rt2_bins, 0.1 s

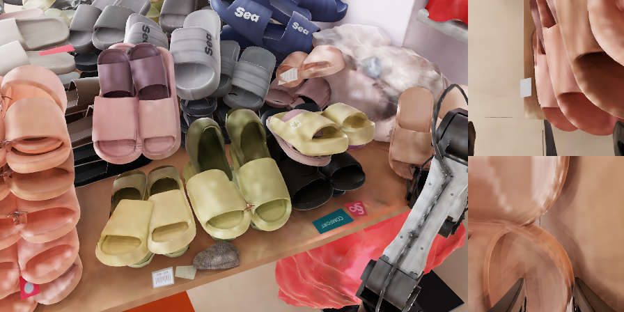R 287 -632 26, 90 -33 -30, -23 24 -94, 34. L 277 357 302, 45 -1 -89, 2 -100 3, 98. Camera -255 59 729, 71 -27 -65, -35 -94 0

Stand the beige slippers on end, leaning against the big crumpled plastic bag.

0 127 128 129 131 136 128 172 128 128 128 128 128 128 0
